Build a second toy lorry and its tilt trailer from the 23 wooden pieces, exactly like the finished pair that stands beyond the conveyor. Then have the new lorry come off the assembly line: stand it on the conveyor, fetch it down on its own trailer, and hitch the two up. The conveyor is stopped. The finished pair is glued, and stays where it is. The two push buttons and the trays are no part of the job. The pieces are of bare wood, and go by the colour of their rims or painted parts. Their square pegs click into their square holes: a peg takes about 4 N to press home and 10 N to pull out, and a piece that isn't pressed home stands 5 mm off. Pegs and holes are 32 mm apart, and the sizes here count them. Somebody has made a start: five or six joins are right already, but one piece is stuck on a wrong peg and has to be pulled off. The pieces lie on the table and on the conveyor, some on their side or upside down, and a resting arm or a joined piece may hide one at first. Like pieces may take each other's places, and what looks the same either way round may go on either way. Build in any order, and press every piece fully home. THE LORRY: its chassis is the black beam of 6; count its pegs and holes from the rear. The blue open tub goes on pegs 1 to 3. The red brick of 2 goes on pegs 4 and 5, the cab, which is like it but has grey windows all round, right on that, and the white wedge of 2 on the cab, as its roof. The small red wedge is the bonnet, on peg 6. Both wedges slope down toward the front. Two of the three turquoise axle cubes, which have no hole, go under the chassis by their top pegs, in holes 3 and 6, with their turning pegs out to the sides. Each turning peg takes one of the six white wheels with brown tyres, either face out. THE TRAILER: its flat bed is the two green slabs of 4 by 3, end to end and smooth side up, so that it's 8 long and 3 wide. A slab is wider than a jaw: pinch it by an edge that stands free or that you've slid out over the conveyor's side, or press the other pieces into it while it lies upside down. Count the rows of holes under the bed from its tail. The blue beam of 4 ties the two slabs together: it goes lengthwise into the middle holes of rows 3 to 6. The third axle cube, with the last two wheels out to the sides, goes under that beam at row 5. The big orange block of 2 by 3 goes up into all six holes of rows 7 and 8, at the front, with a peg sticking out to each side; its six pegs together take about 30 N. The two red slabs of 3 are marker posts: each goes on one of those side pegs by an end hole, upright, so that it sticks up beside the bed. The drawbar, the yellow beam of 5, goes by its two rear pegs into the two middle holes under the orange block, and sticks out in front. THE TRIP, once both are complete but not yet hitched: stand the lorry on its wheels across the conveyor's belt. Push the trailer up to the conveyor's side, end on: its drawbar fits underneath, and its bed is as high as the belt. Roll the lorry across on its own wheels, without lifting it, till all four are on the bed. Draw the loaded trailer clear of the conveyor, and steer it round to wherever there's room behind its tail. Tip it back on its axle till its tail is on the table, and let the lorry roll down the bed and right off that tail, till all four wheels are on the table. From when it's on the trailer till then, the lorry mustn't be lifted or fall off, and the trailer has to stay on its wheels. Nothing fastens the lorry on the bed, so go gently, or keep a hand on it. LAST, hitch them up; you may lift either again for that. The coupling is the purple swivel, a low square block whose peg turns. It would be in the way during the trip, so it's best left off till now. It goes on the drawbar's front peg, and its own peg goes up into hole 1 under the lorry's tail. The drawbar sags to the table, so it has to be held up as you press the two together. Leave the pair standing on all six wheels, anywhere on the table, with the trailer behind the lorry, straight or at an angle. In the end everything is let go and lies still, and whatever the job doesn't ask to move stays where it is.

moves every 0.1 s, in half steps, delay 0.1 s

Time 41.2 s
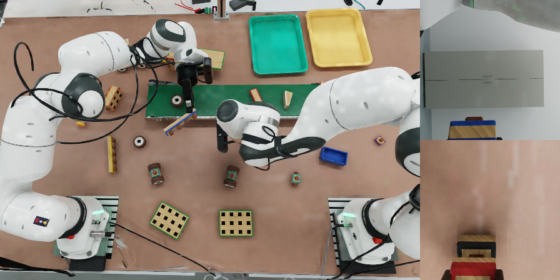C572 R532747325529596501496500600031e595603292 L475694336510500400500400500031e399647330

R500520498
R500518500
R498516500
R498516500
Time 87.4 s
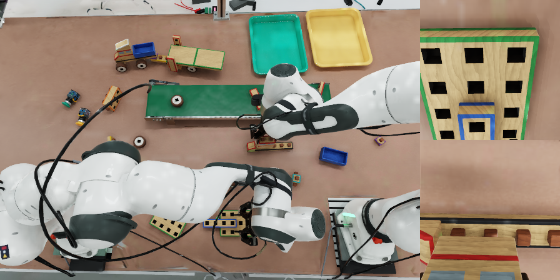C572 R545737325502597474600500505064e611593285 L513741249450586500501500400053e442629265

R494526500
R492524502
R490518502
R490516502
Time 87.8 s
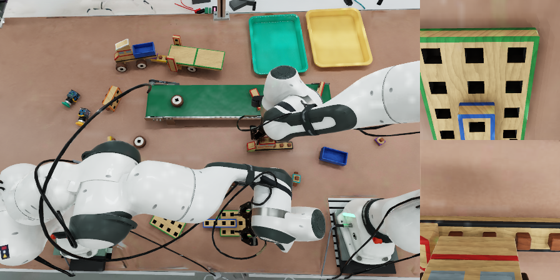C572 R545739325502597474600500505064e611593286 L513741249450586500501500400053e442629265

R490512502
R488512502
R488512502
R488512502
R488510502
R490508504
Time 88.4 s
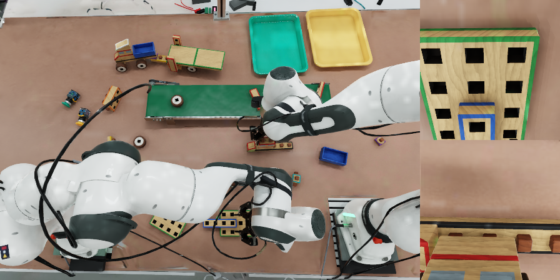C572 R545740325502597474600500505064e610594286 L513741249450586500501500400053e442629265

R492504504
R494500504
hold
hold
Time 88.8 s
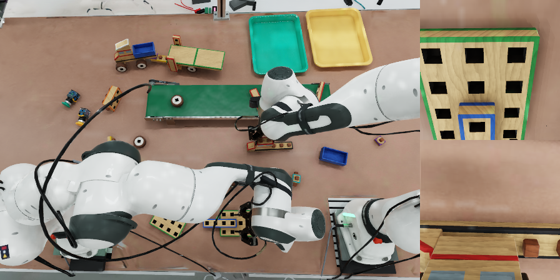C572 R544741325501596473600500506064e609595288 L514741249450586500501500400053e442629265

R502496498
R504496496
R504496496
R504496498
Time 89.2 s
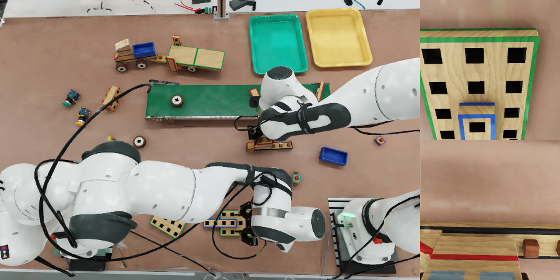C572 R543741325501596473600500505064e609595288 L514741249450586500501500400053e442629265

R504496498
R504496498
R504496498
R504496498
R504496498
R502496500
R502496500
R502496500
R502502500
R500508500
R500514500
R500518500
R500518498
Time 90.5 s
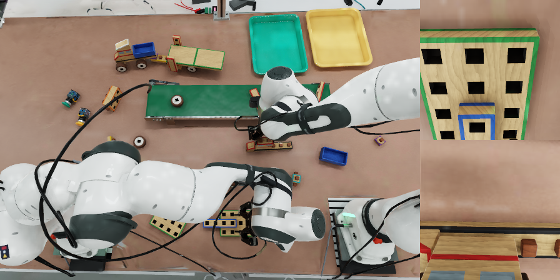C572 R544741325502596473600499505064e609595288 L514741249450586500501500400053e442629265

R498518498
R498516498
R498516498
R498516498
R498516498
R498516498
R496514500
R496514500
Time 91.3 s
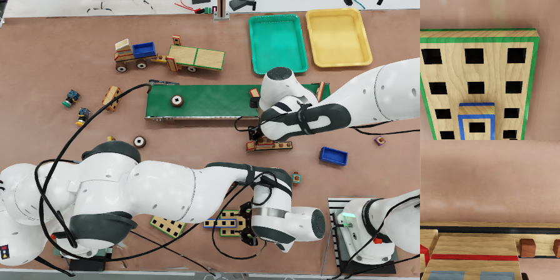C572 R544741325502596473600499505064e609595288 L514741249450586500501500400053e442629265

R498514500
R498514498
R500514498
R500514498
R500514498
R500514498
R500514498
R500514498
R500512498
R500510498
R500504498
R500498500
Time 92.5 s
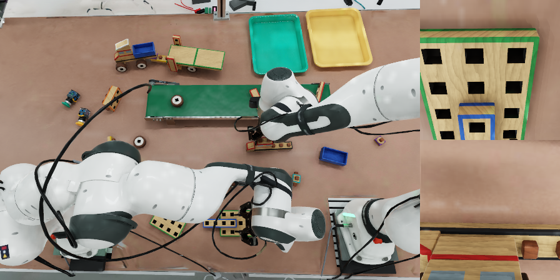C572 R543742325502596474600499505064e609595288 L514741249450586500501500400053e442629265

R502484502
R500470504
R500464504
R502458504
R502456504
R502454504
R502456502
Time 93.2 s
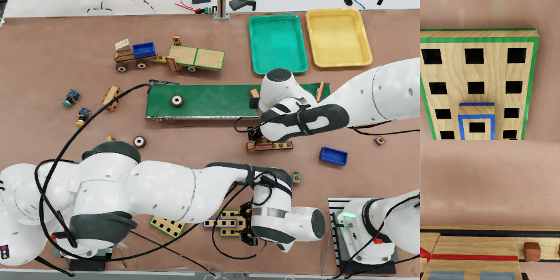C572 R543742325502596474600500505064e609595289 L514741249450586500501500400053e442629265

R502458502
R502458502
R502460500
R502460500
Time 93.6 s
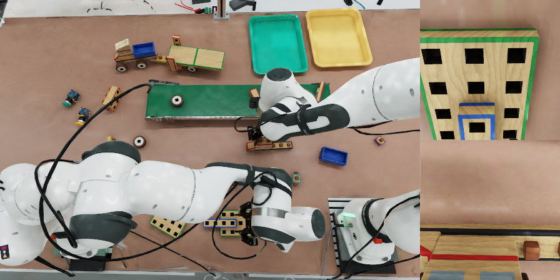C572 R543742325502596474600499505064e609595288 L514741249450586500501500400053e442629265

R502464500
R502474498
R502486496
R500500494
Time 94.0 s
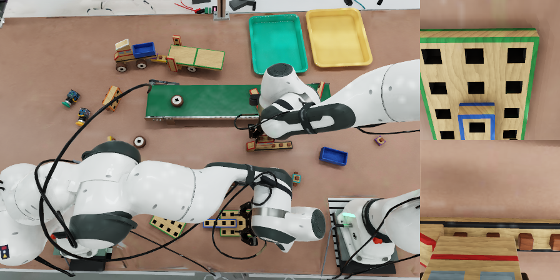C572 R544736326503597474600499506064e610593286 L514741249450586500501500400053e442629265

R500508494
R500510494
R500510496
R498508498
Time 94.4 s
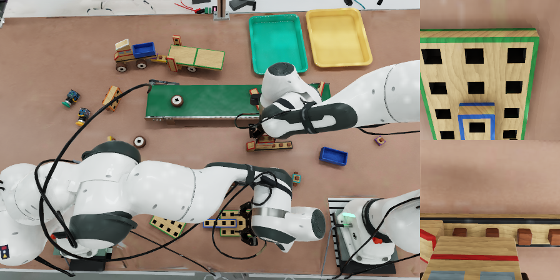C572 R544736325502596474600499505064e611593285 L514741249450586500501500400053e442629265

R496506502
R496506504
R496506504
R496506504
R496506502
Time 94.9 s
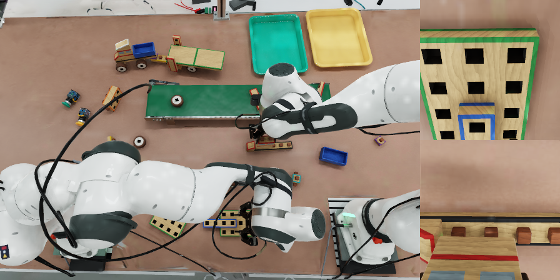C572 R544736325502596473600499504064e611593285 L514741249450586500501500400053e442629265

R496506502
R498504500
hold
hold
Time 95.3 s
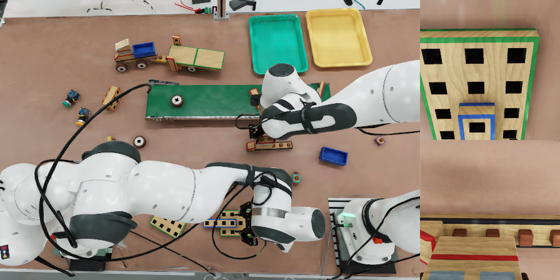C572 R544737325502596473600499505064e611593285 L514741249450586500501500400053e442629265

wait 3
R498500502
R498502502
R496506502
R496508500
R496512500
R496516498500498502490
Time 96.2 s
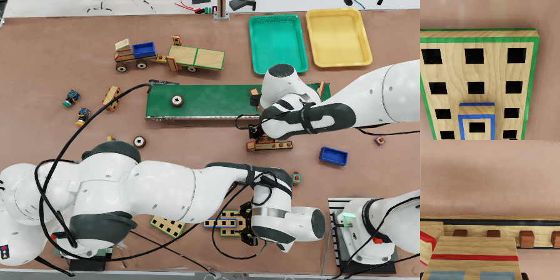C572 R544737325502596473600500505064e610593286 L514741249450586500501500400053e442629265

R498516500
R498516500
R500512498
R500508498
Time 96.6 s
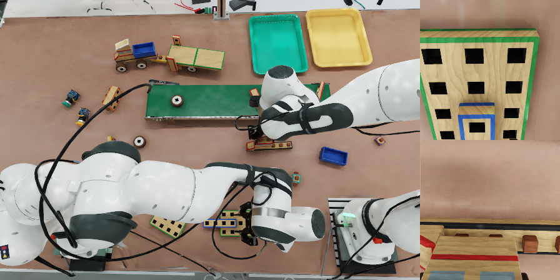C572 R543739325501596473600501506064e610594287 L514741249450586500501500400053e442629265

R502506500
R502502500
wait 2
R502508500
R500514500
R502518500
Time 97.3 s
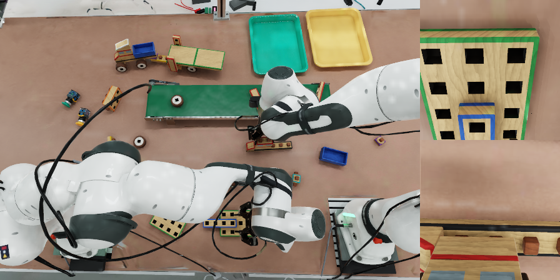C572 R543740325501596473600501506064e609595288 L514741249450586500501500400053e442629265

R502520498
R502516500
R504510500
R504506500
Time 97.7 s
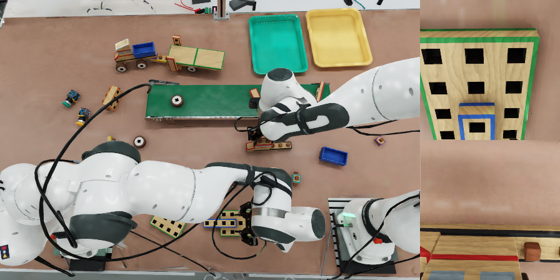C572 R543743325500596473600501505064e609595289 L514741249450586500501500400053e442629265

R504502502
R504502502
R504502502
R504502502
R504502502
R504502502
R504502502
R504502502
R504502500
R504502500
R504504500
R504506500
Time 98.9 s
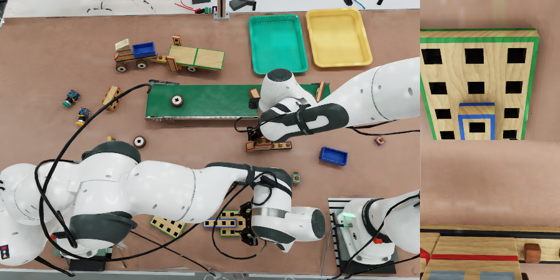C572 R543743325500596473600501506064e609596289 L514741249450586500501500400053e442629265

R506512498
R506520496
R508526494498500496490
R508532492
R508534492
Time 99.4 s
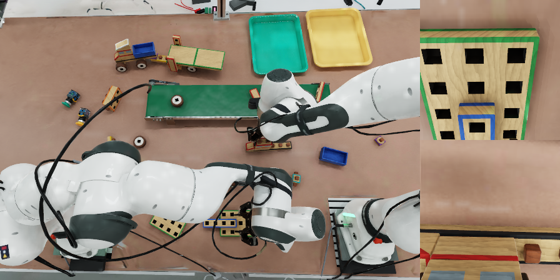C572 R543743325501596474600501506064e609596290 L514741249450586500501500400053e442629265

R508536490
R508530492
R506524492
R504516496
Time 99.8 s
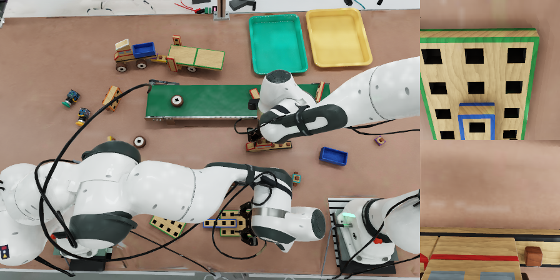C572 R543744325501596474600501507064e608596290 L514741249450586500501500400053e442629265

R502512498500504498490
R500508498
R500506500
R500506500
R500506500
R500506500
R500506500
R500506500
R500506500
R500506500
R500506500
R500506500
R500506500
R500506500
R500506500
R500506500
R500504500500504500522
R500502500500502500522
R500500500500502500522
